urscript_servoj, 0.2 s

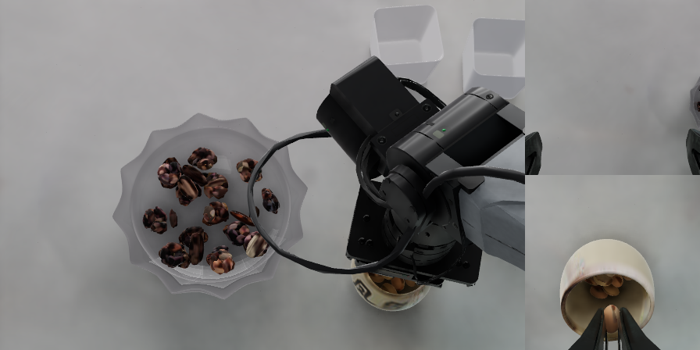R joints 37 96 68 -64 0 50, 223 -110 77, -3 -2 -100, -23 -97 3, 11. L joints 13 77 99 -85 5 11, 273 328 306, 46 1 -89, 1 -100 -1, 98. Camera 63 11 772, 32 0 -95, 1 -100 0
servoj([0.6514, 1.6669, 1.1784, -1.1192, -0.0032, 0.8794]) # right
rq_move(225) # right
servoj([0.2256, 1.3489, 1.7272, -1.4823, 0.0912, 0.2005]) # left
rq_move(0) # left

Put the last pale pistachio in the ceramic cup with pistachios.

servoj([0.6490, 1.6757, 1.1559, -1.0873, -0.0099, 0.8770]) # right
rq_move(229) # right
